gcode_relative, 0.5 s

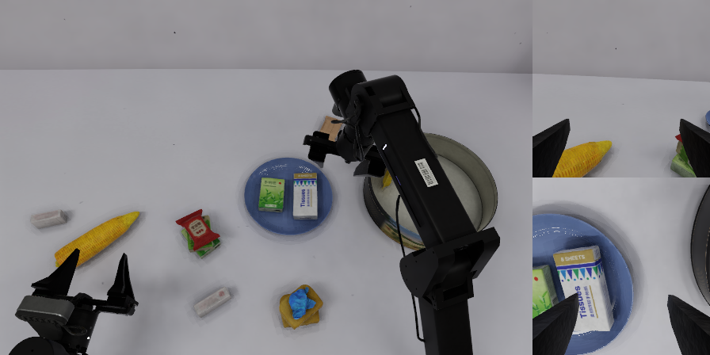R 449 -141 112, 13 8 -99, -21 -97 -11, 67. L 239 284 142, 99 -11 1, -11 -99 9, 88. Camera 16 -1 788, 52 1 -86, 2 -100 0

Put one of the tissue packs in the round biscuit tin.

T1 G91 G1 X-9.2 Y29.5 Z-2.2 A2.6 B0.7 C5.1 S67.7
